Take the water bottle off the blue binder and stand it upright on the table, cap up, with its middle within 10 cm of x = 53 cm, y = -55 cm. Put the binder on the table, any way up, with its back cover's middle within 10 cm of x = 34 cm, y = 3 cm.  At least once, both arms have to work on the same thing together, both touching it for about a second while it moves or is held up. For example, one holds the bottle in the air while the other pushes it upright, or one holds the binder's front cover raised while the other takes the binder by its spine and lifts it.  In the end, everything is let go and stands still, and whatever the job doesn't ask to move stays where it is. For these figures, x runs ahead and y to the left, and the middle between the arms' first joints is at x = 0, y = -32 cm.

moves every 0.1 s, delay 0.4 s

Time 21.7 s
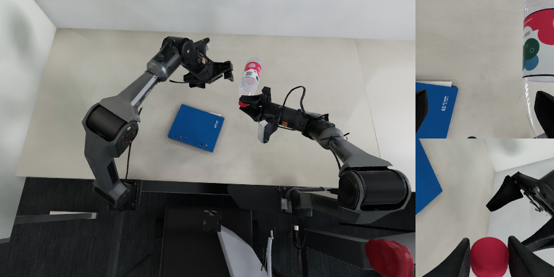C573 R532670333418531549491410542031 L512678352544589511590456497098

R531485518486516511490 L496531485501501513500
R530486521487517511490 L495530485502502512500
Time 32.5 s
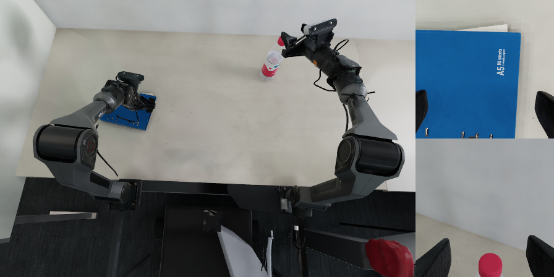C573 R569651385462531587592499540065 L435706348493595529597513481099

hold
hold
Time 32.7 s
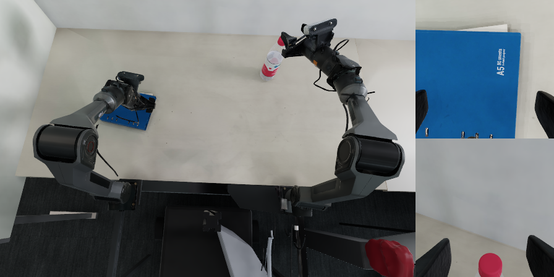C573 R569651385462531587592499540065 L435706348493595529597513481099

done
